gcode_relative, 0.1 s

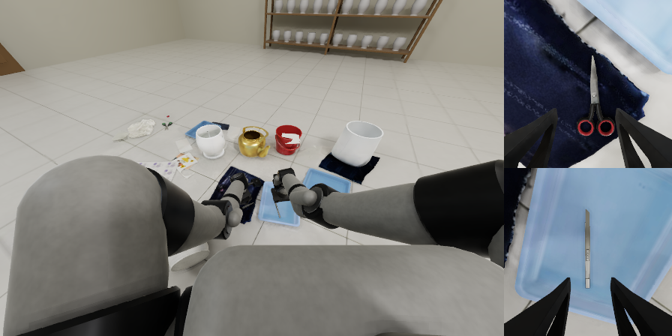R 534 -83 94, 17 3 -98, 17 -99 0, 41. L 550 107 82, 9 -14 -99, -90 -44 -2, 61. Base. Camera 63 61 827, 69 0 -72, 0 -100 0

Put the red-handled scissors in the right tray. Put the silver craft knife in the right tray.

T1 G91 G1 X0.0 Y0.0 Z0.0 A0.0 B0.0 C0.0 S41.5
T2 G91 G1 X-1.7 Y-2.1 Z2.0 A-0.8 B-0.2 C0.3 S61.9
